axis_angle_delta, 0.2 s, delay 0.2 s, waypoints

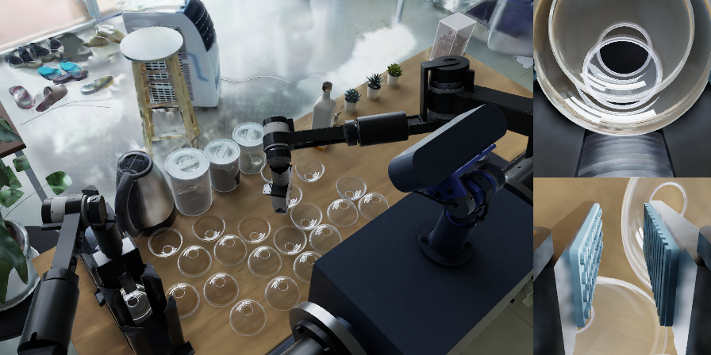R 514 -176 52, 23 -28 -93, 60 -72 36, 19. L 505 320 77, 1 3 -100, 6 100 3, 74. Camera -120 393 1114, 53 -42 -74, -62 -79 0

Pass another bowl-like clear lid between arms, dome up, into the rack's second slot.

right position: 0.1 -0.1 -0.4; rotation: 0.70 -0.64 -0.33 0.4; gripper: 1.9
left position: 0.0 0.0 -0.8; rotation: -0.86 -0.21 0.47 0.8; gripper: 7.4
